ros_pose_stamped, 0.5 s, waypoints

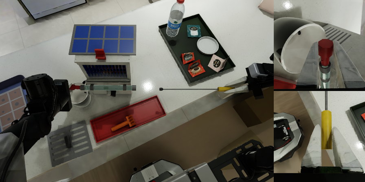R 257 -368 127, 33 72 -61, 91 -42 -1, 16. L 509 170 129, 64 -31 -70, 63 -30 71, 21. Camera 174 48 717, 34 -16 -93, -42 -91 0
right_pose: {position: {x: 0.2574, y: -0.3685, z: 0.1266}, orientation: {x: -0.759, y: -0.481, z: -0.368, w: 0.240}}
right_gripper: {position: 0.0156}
left_pose: {position: {x: 0.5090, y: 0.1702, z: 0.1290}, orientation: {x: 0.779, y: 0.493, z: 0.205, w: 0.329}}
left_gripper: {position: 0.0206}

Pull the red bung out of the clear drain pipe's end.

right_pose: {position: {x: 0.2608, y: -0.3619, z: 0.1268}, orientation: {x: -0.760, y: -0.480, z: -0.369, w: 0.239}}
right_gripper: {position: 0.0000}
left_pose: {position: {x: 0.4728, y: 0.1752, z: 0.1512}, orientation: {x: 0.786, y: 0.476, z: 0.200, w: 0.341}}
left_gripper: {position: 0.0074}
